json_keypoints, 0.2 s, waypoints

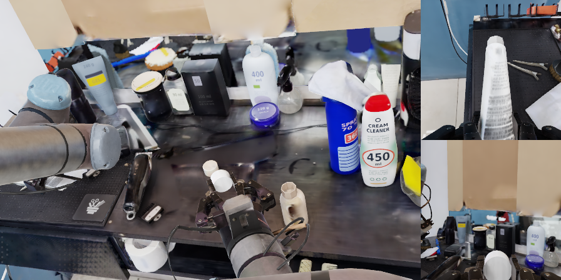R 525 276 187, 63 77 -11, 77 -64 -1, 35. L 432 729 98, -14 48 -87, 97 26 -1, 42. Camera 87 -176 844, 53 54 -66, 54 -81 -23
{"right": {"points": [449.2, 184.6, 199.8, 504.2, 293.9, 187.1, 546.4, 258.9, 186.8]}, "left": {"points": [448.3, 671.5, 202.1, 462.2, 737.3, 98.0, 401.8, 721.1, 98.4]}}

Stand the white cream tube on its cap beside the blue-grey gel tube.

{"right": {"points": [446.0, 186.4, 202.6, 514.4, 284.5, 188.2, 529.8, 271.7, 188.2]}, "left": {"points": [449.8, 668.4, 214.1, 445.1, 729.4, 110.2, 423.4, 723.5, 110.2]}}
